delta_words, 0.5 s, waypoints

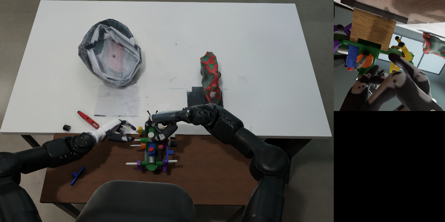R -51 930 415, -67 25 -70, -72 -1 69, 18, tips -74 91 151, -80 133 160, -83 101 130, -110 121 131, -96 103 84. L -117 1014 469, 100 0 0, 0 29 96, 40, tips 65 93 155, 70 153 161, 74 111 130, 101 133 132, 88 112 84. Camera 1102, 1 87 49, 100 -1 0

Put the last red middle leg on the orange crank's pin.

R right 1 down 3 away 1 tipnear 1 cw 1 close 18t500500500i500500500r500500500 L left 66 up 28 away 12 tipaway 9 cw 7 tipleft 5 open 6t500501500i500499500m500500500
